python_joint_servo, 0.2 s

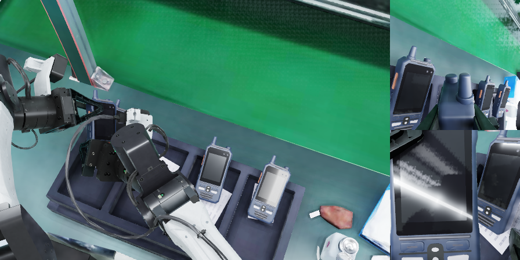R joints 54 122 100 -14 -11 43, 324 299 160, 31 76 -58, 42 -65 -63, 91. L joints 39 107 95 -68 53 13, 381 345 201, 58 -56 -59, 10 -68 73, 25. Camera 85 31 949, 39 14 -91, 34 -94 0
right.servo_j([0.948, 2.128, 1.739, -0.239, -0.188, 0.748])
right.gripper.move(0.091)
left.servo_j([0.682, 1.869, 1.664, -1.190, 0.924, 0.223])
left.gripper.move(0.025)

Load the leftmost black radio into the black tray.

right.servo_j([0.952, 2.128, 1.767, -0.248, -0.187, 0.749])
right.gripper.move(0.050)
left.servo_j([0.675, 1.899, 1.647, -1.186, 0.974, 0.212])
left.gripper.move(0.006)
